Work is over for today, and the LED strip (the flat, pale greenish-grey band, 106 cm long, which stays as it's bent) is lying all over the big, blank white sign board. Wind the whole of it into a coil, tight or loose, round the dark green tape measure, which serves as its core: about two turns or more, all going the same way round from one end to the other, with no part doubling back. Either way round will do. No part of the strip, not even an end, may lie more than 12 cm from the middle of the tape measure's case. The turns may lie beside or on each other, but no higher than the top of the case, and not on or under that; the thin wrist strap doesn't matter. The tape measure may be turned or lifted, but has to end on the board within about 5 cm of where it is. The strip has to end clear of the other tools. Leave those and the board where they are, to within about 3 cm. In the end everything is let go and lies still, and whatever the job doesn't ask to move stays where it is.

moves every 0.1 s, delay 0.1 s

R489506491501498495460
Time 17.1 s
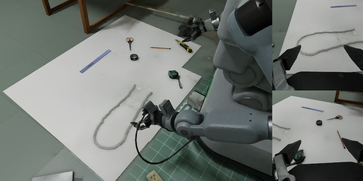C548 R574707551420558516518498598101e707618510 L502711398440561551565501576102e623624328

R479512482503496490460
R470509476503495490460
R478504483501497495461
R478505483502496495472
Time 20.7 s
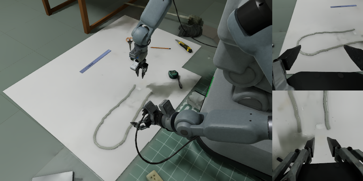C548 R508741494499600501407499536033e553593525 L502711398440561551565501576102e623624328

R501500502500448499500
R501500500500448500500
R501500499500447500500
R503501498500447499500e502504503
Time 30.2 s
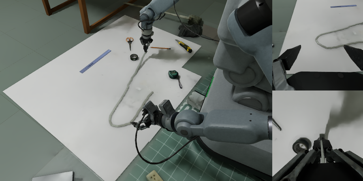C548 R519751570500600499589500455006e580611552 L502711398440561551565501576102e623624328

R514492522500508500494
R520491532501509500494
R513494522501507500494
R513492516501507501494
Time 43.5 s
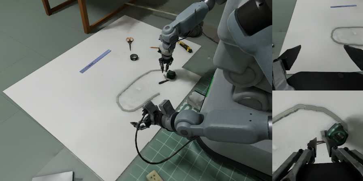C548 R548751513500600498596501527027e620637554 L502711398440561551565501576102e623624328

R494497476495519501500e509517486
R493498476495519501500
R492498476495519501500
R491498474495519501500
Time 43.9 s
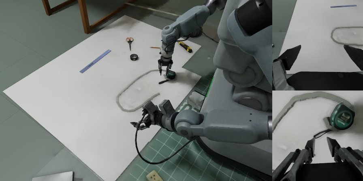C548 R546750504498600492600502499032e622643549 L502711398440561551565501576102e623624328

R490498473495518501500
R489500472495518501500e510525470
R490501472495519500500e512529464
R493504471494520499500
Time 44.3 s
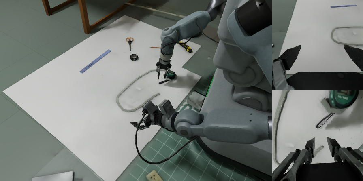C548 R541749493494599487596502472032e625650541 L502711398440561551565501576102e623624328

R492506476495519499500
R494504486497511500500
R496504488497510500500e509515472
R495505488497512499500e510518465
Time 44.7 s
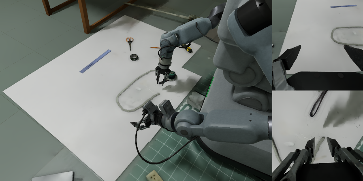C548 R538751486491598483587500451032e627657529 L502711398440561551565501576102e623624328

R497505482496512499500
R498503492498507499500
R497503496499506499500
R496504495498507500500e505509475
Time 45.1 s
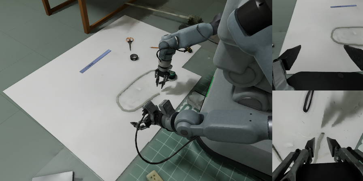C548 R537752481491598481581496442032e630662520 L502711398440561551565501576102e623624328

R498504490497507500500
R499504494499506499500
R497503494499506499500
R498503491497506500500
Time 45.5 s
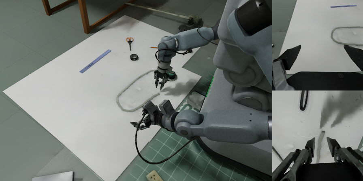C548 R536754479490597479576494435032e631665511 L502711398440561551565501576102e623624328

R499503496498505500500
hold
hold
hold
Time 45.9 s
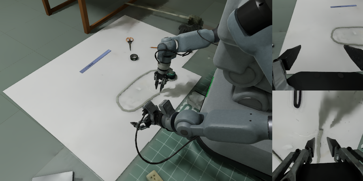C548 R535755477489597477572492431032e632666506 L502711398440561551565501576102e623624328

hold
R499507498
R499514497
R500518495
R500518495e496503484
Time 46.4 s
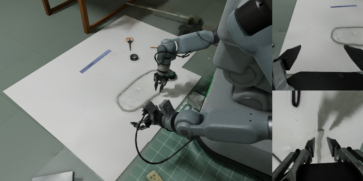C548 R535758476489597478572493431032e632666504 L502711398440561551565501576102e623624328

R500513496e497502485
R500509497
R500505501501500500492
R499502500501500500492
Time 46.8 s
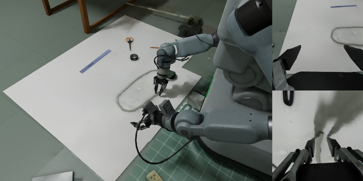C548 R535763475489597478572492431031e631667500 L502711398440561551565501576102e623624328

R500501500500500500484
R501501499500499500484
R501500499500499500486
R500500499500500500489
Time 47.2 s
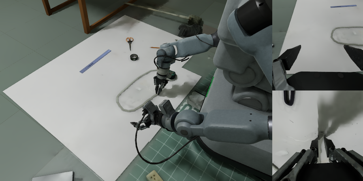C548 R535763475489597478572493431013e631667500 L502711398440561551565501576102e623624328

R500500500500500500492
R500500500500500500493
R500500500500500500495
R500500500500500500495
R506497504
R512495507
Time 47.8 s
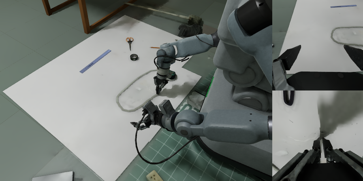C548 R535763475489597478572493431007e631667500 L502711398440561551565501576102e623624328

R513495507
R509495505
R507495505
R506496505e508500496
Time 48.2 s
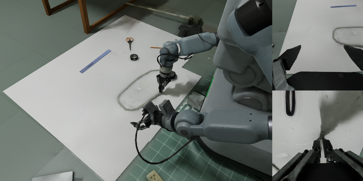C548 R540761478489597478573493432007e636667502 L502711398440561551565501576102e623624328

R506496504e507501494
R505496502
R505496503
R504497504
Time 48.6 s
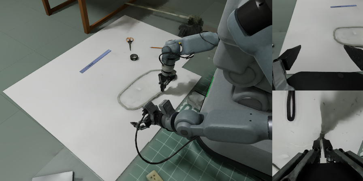C548 R543760479489597478572493431007e639666501 L502711398440561551565501576102e623624328

R501498502
hold
hold
hold
R514499505
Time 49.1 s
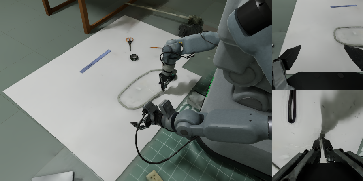C548 R543760479489597478572493431007e642666502 L502711398440561551565501576102e623624328

R528498510
R537498513
R523497508
R522498506501499500493e522496490
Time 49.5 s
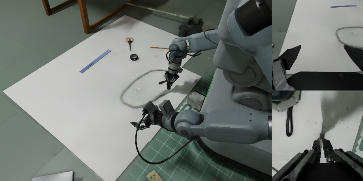C548 R555759483490597478572492431007e651664503 L502711398440561551565501576102e623624328

R528498507e527495487
R536499507
R525499507
R523498509501500500493
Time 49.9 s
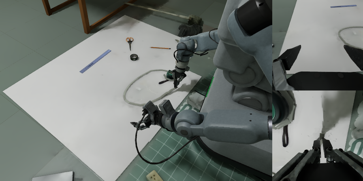C548 R566759487490597479573493432007e661661501 L502711398440561551565501576102e623624328

R527497510e525491492
R535499513502500499493e529488490
R524499508
R521498512
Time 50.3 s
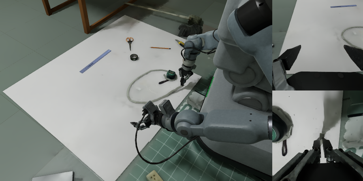C548 R576758490491598480573493432007e670658499 L502711398440561551565501576102e623624328

R524498520502499500493
R531499524503499499493e523487498
R520499513e515492493
R517498517502499499493
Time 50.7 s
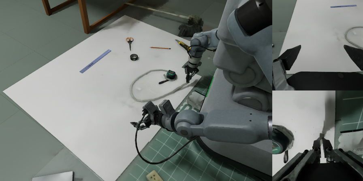C548 R586758497492598482574494433007e677654500 L502711398440561551565501576102e623624328

R518498525503497499493
R523498533504496499493
R515499521503498499493e509493502
R512499522504497499493e506495503
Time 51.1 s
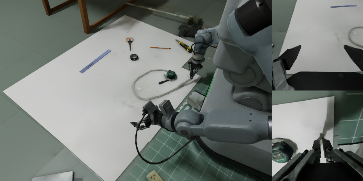C548 R594757508494599487577496436007e682650504 L502711398440561551565501576102e623624328

R512498526504496499493
R517498536505495498493
R511499524504497499494
R511499524503497498494
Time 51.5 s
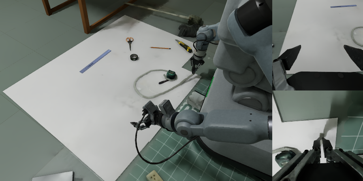C548 R598757517496600492580499440007e684647507 L502711398440561551565501576102e623624328

R513499529504495498494
R514498538505494498494
R509499525503496499494
R510498524503497499494
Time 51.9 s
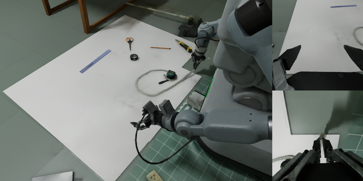C548 R602756528498600497584500446007e685644513 L502711398440561551565501576102e623624328

R512497529503496499494
R515496537504495498494
R511497525502496498494
R511494522502496499494
